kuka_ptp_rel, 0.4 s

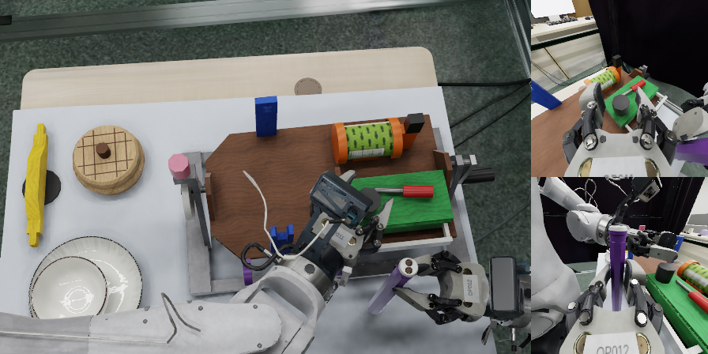R joints 10 -20 -65 -110 -46 -19 -63, 296 -126 209, 19 96 21, 98 -19 0, 23. L joints 40 -63 -2 -115 37 46 -5, 415 -100 227, 75 -64 -14, -65 -76 1, 55. Camera 129 62 1014, 37 -3 -93, -7 -100 0

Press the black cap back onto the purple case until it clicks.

R: GRIP(0.0)
L: PTP_REL {A1 5.12, A2 -2.38, A3 -1.63, A4 6.04, A5 3.10, A6 -3.74, A7 1.90}
L: GRIP(56.0)
